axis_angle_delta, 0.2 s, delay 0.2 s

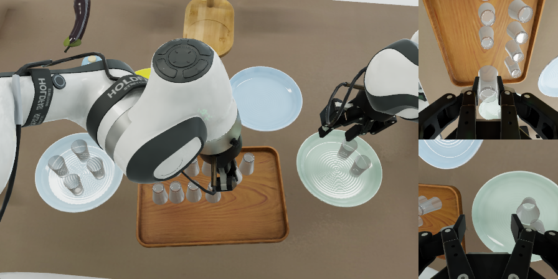R 429 -242 108, -2 33 -94, 10 -94 -33, 62. L 319 -33 138, 7 -23 -97, 100 7 5, 27. Camera -16 3 850, 49 1 -87, 6 -100 2

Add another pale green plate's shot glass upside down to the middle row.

right position: -1.3 -2.8 -1.7; rotation: -0.99 -0.05 0.13 9.7; gripper: 6.1
left position: 0.6 -1.5 -2.2; rotation: 0.91 0.36 0.21 10.1; gripper: 0.0
